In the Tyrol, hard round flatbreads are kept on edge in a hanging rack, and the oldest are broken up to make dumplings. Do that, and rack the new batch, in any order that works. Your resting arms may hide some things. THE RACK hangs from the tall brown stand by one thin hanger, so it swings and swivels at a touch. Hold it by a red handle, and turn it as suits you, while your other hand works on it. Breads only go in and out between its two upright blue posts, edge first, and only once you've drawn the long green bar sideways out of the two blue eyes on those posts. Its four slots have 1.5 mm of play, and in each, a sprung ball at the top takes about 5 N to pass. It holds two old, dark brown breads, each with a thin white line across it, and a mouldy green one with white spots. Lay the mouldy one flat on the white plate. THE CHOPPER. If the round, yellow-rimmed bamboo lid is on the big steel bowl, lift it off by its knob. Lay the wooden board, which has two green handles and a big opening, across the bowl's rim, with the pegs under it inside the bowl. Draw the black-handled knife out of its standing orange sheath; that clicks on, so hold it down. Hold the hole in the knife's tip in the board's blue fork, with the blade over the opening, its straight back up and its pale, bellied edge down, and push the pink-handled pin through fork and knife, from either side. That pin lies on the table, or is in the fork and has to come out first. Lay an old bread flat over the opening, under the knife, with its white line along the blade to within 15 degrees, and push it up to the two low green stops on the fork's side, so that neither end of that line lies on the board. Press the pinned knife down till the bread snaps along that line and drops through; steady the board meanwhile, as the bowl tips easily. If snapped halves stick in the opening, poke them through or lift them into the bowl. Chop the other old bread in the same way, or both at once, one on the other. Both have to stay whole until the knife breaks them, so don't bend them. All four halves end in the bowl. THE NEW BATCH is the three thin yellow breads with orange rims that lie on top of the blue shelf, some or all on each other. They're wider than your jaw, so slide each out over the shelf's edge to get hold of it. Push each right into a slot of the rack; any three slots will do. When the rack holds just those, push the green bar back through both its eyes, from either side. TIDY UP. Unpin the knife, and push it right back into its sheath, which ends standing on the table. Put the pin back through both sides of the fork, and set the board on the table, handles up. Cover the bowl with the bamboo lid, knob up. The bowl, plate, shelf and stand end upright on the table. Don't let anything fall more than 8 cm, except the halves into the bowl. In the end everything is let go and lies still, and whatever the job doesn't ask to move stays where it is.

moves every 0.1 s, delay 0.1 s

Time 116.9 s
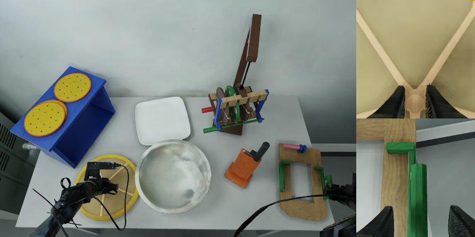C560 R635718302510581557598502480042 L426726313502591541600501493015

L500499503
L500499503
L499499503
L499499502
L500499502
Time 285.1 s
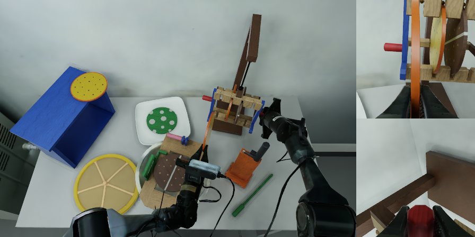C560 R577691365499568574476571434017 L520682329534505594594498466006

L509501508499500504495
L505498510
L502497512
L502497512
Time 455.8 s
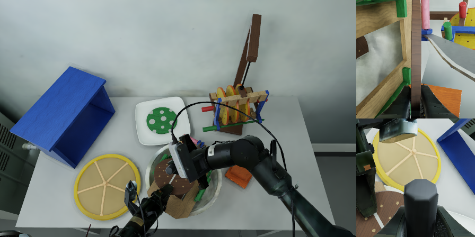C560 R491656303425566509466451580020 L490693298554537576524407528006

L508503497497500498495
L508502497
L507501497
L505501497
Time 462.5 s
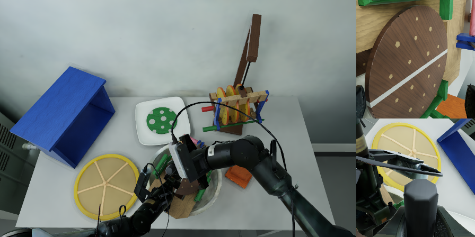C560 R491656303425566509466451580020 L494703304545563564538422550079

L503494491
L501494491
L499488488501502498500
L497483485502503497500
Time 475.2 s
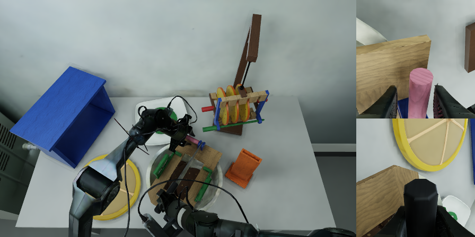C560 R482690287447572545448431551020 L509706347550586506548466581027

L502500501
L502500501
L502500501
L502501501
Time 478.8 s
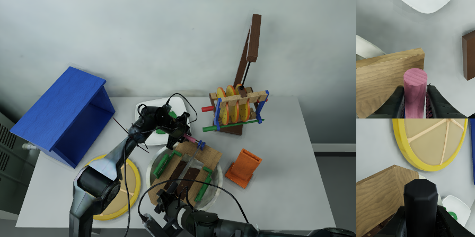C560 R482690287447572545448431551020 L506706349546589508550467580015

L498499501
hold
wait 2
R500496500
R500492500
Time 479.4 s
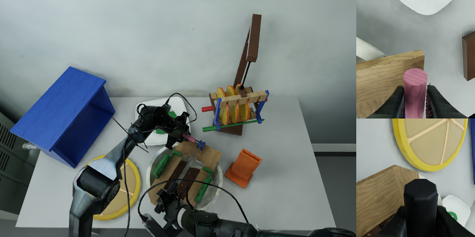C560 R482689287447572545448431550020 L506706349546589508550467580015

R500489500
R500488500
R500493499
R500497499
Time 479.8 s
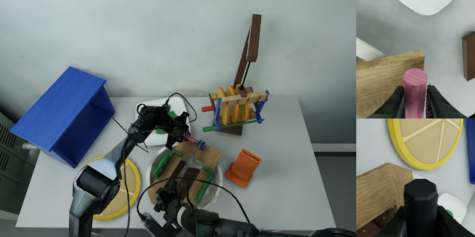C560 R482686288447572545448431550020 L506706349546589508550467580015

hold
hold
hold
L503499498
L505499497
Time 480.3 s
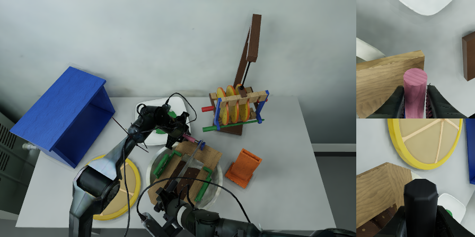C560 R482686287447572545448431550020 L506706349546589508550467580015

L506499496
L507499496
L510500494
L510500494
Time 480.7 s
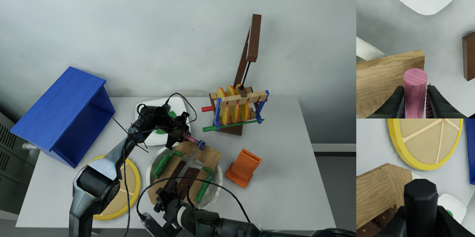C560 R482686287447572545448431550020 L506706349545589508550467580015

L511499494
L511499494
L511499494
L509499495
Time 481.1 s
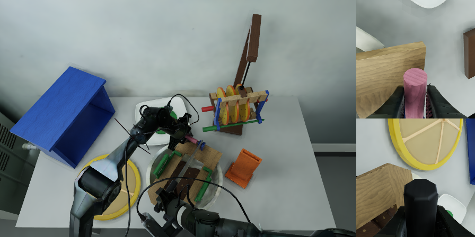C560 R482686287447572545448431550020 L508706348545589508550467580015

L507499497
L505500498
L505500498
L505500498
L505500498
L504500498
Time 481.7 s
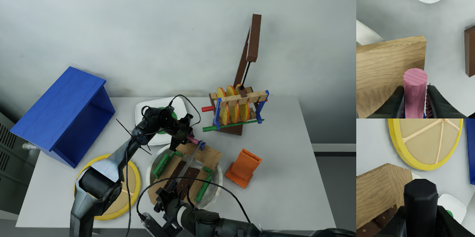C560 R482686287447572545448431550020 L509705347545589508550467580015

L502500499
hold
hold
R500491500 L501500500500500500514
R500483500 L501500500500500500513
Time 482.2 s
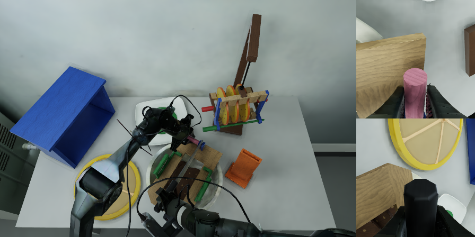C560 R482686287447572545448431551020 L510705347545589509551467580017

R504474504500502502490 L494488498500500500510
R508470507500504503490 L487477498
R516469513498508507490 L474473495502502502500
R520469518497510509490 L464474493504505504500
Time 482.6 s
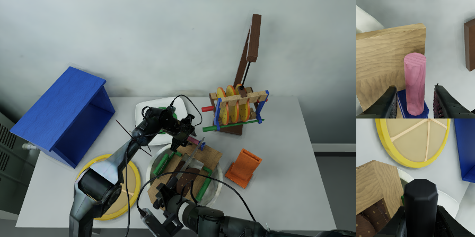C560 R483676289446570547454429553020 L509701345546589508552466579027

R518476516498509509490 L464481495504505505500
R518478516498509509490 L460492492505508507500
R518479516498510510490 L457498488506510509500
R517481515497510510490 L458501488506511509500
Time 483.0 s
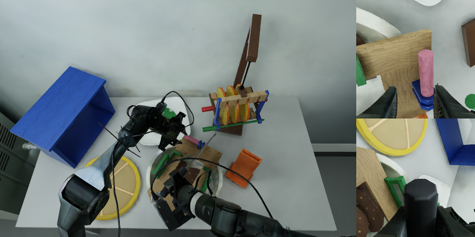C560 R490667295444564552469425559020 L497695342541590510560465572027

R517481516497510511490 L458502488507511509508
R518480517498511512490 L457504488508511509508
R516481515498510512490 L460504489508510508500
R516481515498510513490 L459506488508511508500
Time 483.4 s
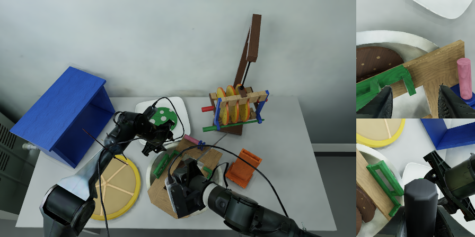C560 R497660301443559558486424563020 L485696337535593512571465561035

R517482516498510513490 L458507487508511508500
R516484515498509512490 L461507487508511508500
R517484514499509512490 L461508486508511509500
R517484514499510512490 L460509485508511509500
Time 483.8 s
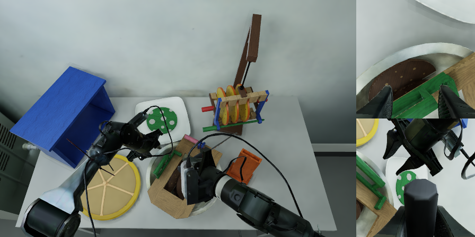C560 R504653307443551565506423564020 L472699330528595516582467547035

R516485513499509512490 L462509486508510509500
R517485513498509513490 L461509486508511509500
R518484514498510513490 L460510485508511509500
R516486512499509512490 L462510485508510509500
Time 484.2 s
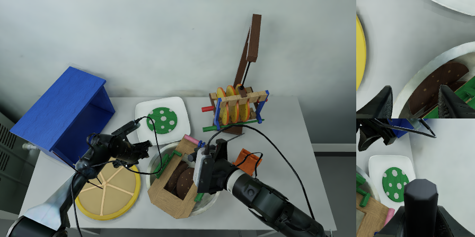C560 R510647311445545571521426563020 L461701325523595520589471535035

R517484512499509513490 L462511484508510509500
R518482512499510514490 L461511484508511510500
R517483511499509513490 L464510485507510509500
R517482511499509513490 L464512485508511510500
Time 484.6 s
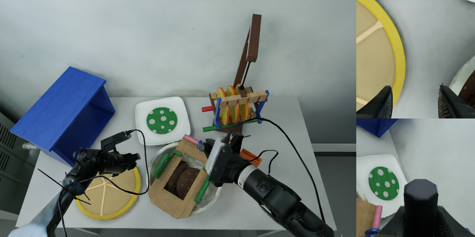C560 R517643315449539577538430561020 L450705319517595526595477522035

R519479511499510514490 L463513483508511510500
R516479509499509514490 L466512485507510510500
R518477508499509515490 L465513485508510511500
R520475508499510515490 L464515485508510511500
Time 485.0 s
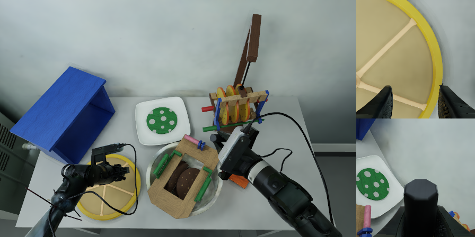C560 R524638318454534582553437557020 L439709314512594532598485509035

R517478507499509514490 L468514487507509510500
R520476506499510515490 L469519489507509511500
R524475506497512516490 L469523490508509511500
R518481505498509512490 L476518494506507509500
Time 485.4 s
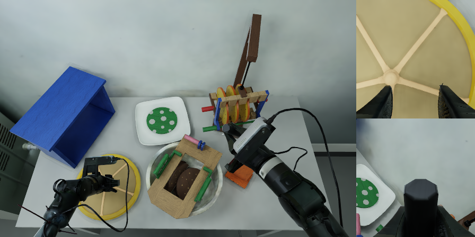C560 R532629320460528587570448549020 L428716309504592539600498495035

R520479504497510513490 L486509498504504505500
R524476504496511515490 L494502501
R530471504496513518490 L497500501
R531470504496514518490 L497501500
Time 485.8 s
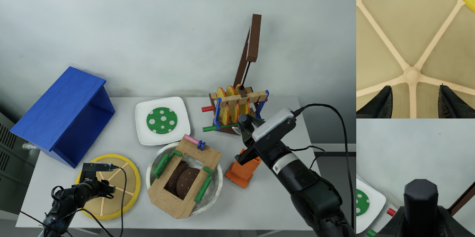C560 R540622321468525591582459540020 L426717308503591542600501491035

R520480503497509513490 L497501500
R519482503497509513490 L498501500
R519485504497509512490
R518486505497509512490
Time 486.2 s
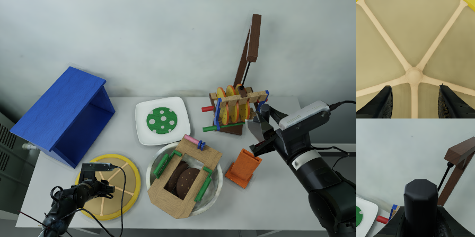C560 R549614320476522594591472530020 L425717309503591542600501493035

R516489505496508512490
R513493505495507512490
R511496504495506511490
R509498504496505510490
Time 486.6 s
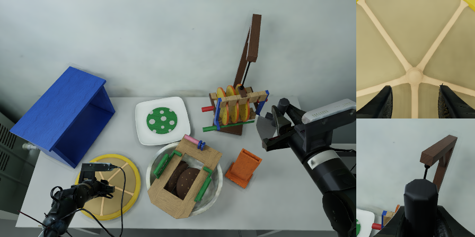C560 R555609319482521596596483522020 L425717309503591542600500493035

R505500505496503507490
R504502505496503507490
R505504504496503508490
R506506504496504509490
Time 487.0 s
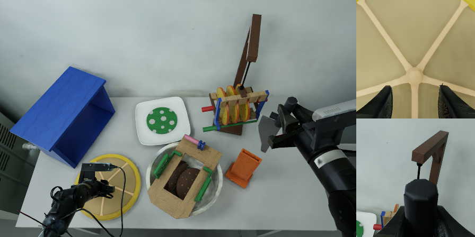C560 R558609319485523596598490518020 L425717309503591542600500493035

R506506504496504509490
R503506504496503507490
R501505505497501505490
R499504506498500503490
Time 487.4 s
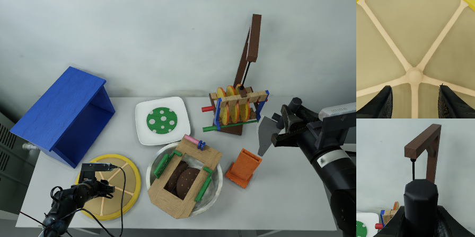C560 R559610319487525596599497514020 L425717309503591542600500493035

R499503506
R498503506
R498503505
R499502504
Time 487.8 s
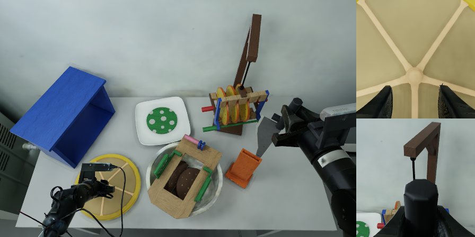C560 R560610319487525596599498514020 L425717309503591542600500493035

R499501503
R499501503
hold
hold
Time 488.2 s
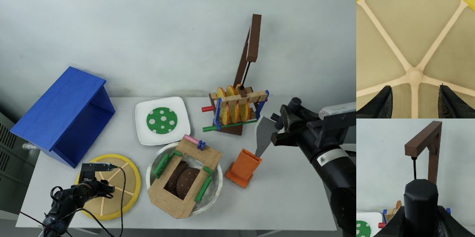C560 R559610319486526596599499515020 L425717309503591542600500493035

hold
hold
hold
hold
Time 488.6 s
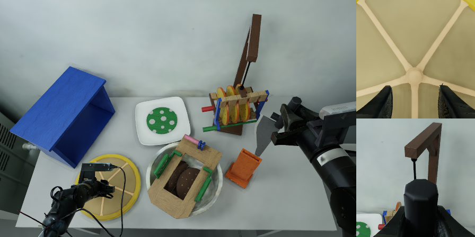C560 R559610319486525596599499515020 L425717309503591542600500493035

R499503498
R498506497
R498506498
R498506498498501500490
R498504495
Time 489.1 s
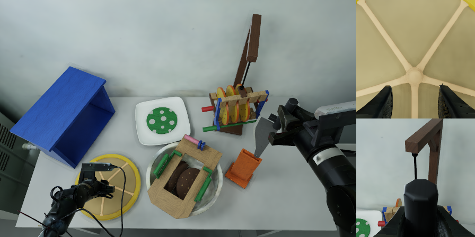C560 R558613320486527595599499515020 L425717309503591542600500493035

R499503495
R502505497
R504504498
R504504499
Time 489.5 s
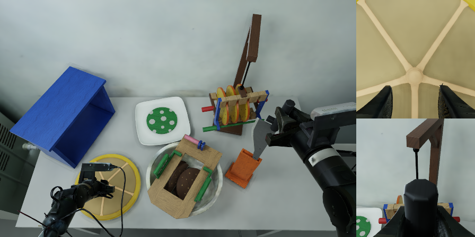C560 R558615320487528595599499514020 L425717309503591542600500493035

R503502500
R503502500
R503503501
R503503501
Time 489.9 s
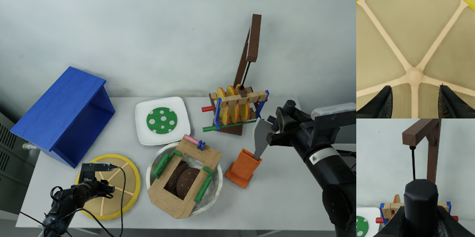C560 R559616322487528595599499514020 L425717309503591542600500493035

R503503501
R502501500
hold
R500501497
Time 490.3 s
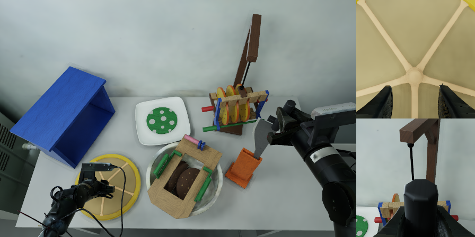C560 R560617322486528595599499514020 L425717309503591542600500493035

R499504496
R499504496
R500503495
R500503495
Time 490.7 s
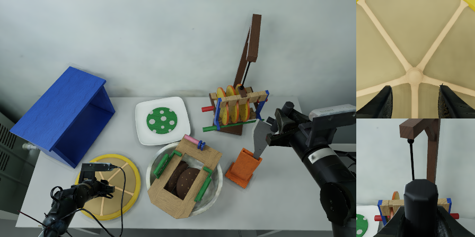C560 R560620322486529595599500514020 L425717309503591542600500493035

R500502495
R500503495
R500504495
R500502495
